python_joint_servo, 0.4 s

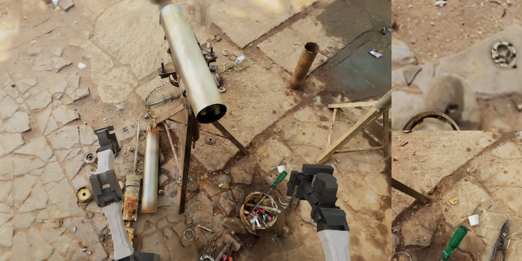R joints 0 72 71 -41 -1 0, 334 -304 415, 74 3 -68, 2 -100 -2, 73. L joints 23 164 127 -15 1 0, 574 551 64, 57 23 -79, 38 -92 1, 22. Camera 39 75 1387, 46 3 -89, 7 -100 1
right.servo_j([0.007, 1.255, 1.235, -0.723, -0.016, 0.008])
right.gripper.move(0.073)
left.servo_j([0.397, 2.856, 2.222, -0.268, 0.010, 0.003])
left.gripper.move(0.022)

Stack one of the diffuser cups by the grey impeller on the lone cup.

left.servo_j([0.389, 2.974, 2.352, -0.280, -0.001, 0.002])
